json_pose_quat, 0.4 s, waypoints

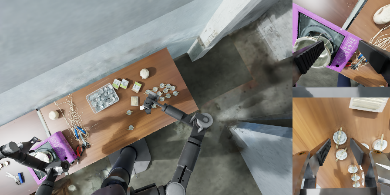R 457 -398 46, 0 -1 -100, 98 -18 0, 47. L 455 431 203, -4 4 -100, 67 -74 -6, 74. Camera 436 -383 1431, 7 -2 -100, -33 -94 0
{"right": {"position": [0.457, -0.398, 0.046], "rotation": [0.002, 0.768, 0.641, -0.003], "gripper": 0.047}, "left": {"position": [0.455, 0.431, 0.203], "rotation": [0.027, -0.933, -0.358, 0.013], "gripper": 0.074}}

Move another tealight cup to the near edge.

{"right": {"position": [0.455, -0.391, 0.024], "rotation": [0.002, 0.765, 0.643, -0.005], "gripper": 0.049}, "left": {"position": [0.455, 0.433, 0.205], "rotation": [0.028, -0.933, -0.358, 0.012]}}
